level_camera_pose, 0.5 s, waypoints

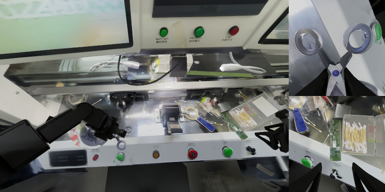R 490 531 137, -21 86 46, 90 -2 44, 55. L -144 629 153, 24 96 -9, -40 1 -92, 27. Base. Camera 642, 0 87 50, 100 0 0
R623633284479586546590498544055 L464657288524596491460501408027 B500500500

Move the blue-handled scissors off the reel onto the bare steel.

R623645283479586546588497547055 L465652290523597491463500407000
